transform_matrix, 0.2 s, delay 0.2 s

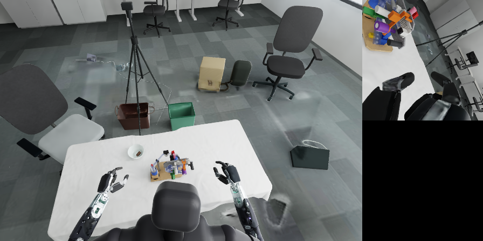R 361 -249 240, 75 59 -30, 54 -28 80, 29, tips 17 16 127, 21 74 147, 6 38 86, -11 34 83, -29 33 81. L 346 270 245, 72 -58 -38, 69 55 47, 40, tips -35 4 128, -35 75 145, -11 34 84, 6 36 82, 22 39 80. Camera -67 -34 1186, 63 -3 -78, -5 -100 0
right matrix: -0.390 0.538 0.747 0.361 0.754 -0.279 0.594 -0.249 0.528 0.796 -0.297 0.240; gripper: 0.029; thumb: 0.017 0.016 0.127; index: 0.021 0.074 0.147; middle: 0.006 0.038 0.086; ring: -0.011 0.034 0.083; little: -0.029 0.033 0.081
left matrix: 0.068 0.693 0.718 0.346 0.602 0.546 -0.583 0.270 -0.796 0.471 -0.380 0.245; gripper: 0.040; thumb: -0.035 0.004 0.128; index: -0.035 0.075 0.145; middle: -0.011 0.034 0.084; ring: 0.006 0.036 0.082; little: 0.022 0.039 0.080

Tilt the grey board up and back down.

done
